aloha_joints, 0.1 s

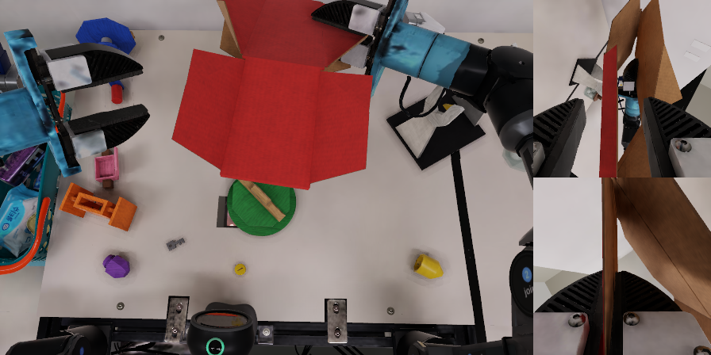R joints -5 105 -76 91 62 10, 466 -98 256, 49 85 -18, -52 12 -84, 3. L joints 8 73 -64 -68 66 -28, 326 131 307, 51 -78 -37, 51 -7 86, 47. Camera 110 -32 700, 27 1 -96, 1 -100 -1
[0.133, 1.277, -1.116, -1.186, 1.144, -0.482, 0.51, -0.082, 1.826, -1.324, 1.590, 1.079, 0.171, 0.03]

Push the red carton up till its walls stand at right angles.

[0.133, 1.277, -1.116, -1.186, 1.144, -0.482, 0.51, -0.083, 1.826, -1.325, 1.601, 1.106, 0.183, 0.00]
